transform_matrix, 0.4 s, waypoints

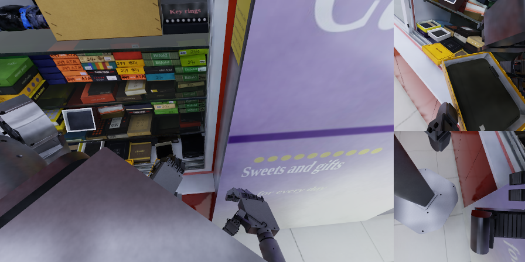R 287 46 167, -38 34 -86, -92 -8 38, 122, tips -60 -29 152, -101 -168 146, -76 -187 143, -6 -90 63. L 268 351 176, -3 50 -86, 84 48 25, 93, tips -58 64 140, -88 181 129, -54 185 130, -11 105 32. Base. Head 34 49. Camera 49 36 879, 54 37 -75, 57 -82 0
right matrix: -0.060 -0.922 -0.382 0.287 -0.937 -0.079 0.340 0.046 -0.344 0.379 -0.859 0.167; gripper: 0.122; thumb: -0.060 -0.029 0.152; index: -0.101 -0.168 0.146; middle: -0.076 -0.187 0.143; ring: -0.006 -0.090 0.063
left matrix: -0.542 0.840 -0.025 0.268 0.719 0.479 0.504 0.351 0.435 0.255 -0.864 0.176; gripper: 0.093; thumb: -0.058 0.064 0.140; index: -0.088 0.181 0.129; middle: -0.054 0.185 0.130; ring: -0.011 0.105 0.032
base: 0.000 0.000 0.000
head: 0.599 0.852

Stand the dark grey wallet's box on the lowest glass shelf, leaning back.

right matrix: -0.060 -0.922 -0.381 0.287 -0.937 -0.080 0.340 0.046 -0.344 0.378 -0.860 0.167; gripper: 0.124; thumb: -0.060 -0.030 0.151; index: -0.101 -0.167 0.146; middle: -0.076 -0.186 0.143; ring: -0.006 -0.090 0.064
left matrix: -0.367 0.896 0.249 0.342 0.718 0.103 0.688 0.405 0.591 0.432 -0.681 0.223; gripper: 0.084
head: 0.597 0.851
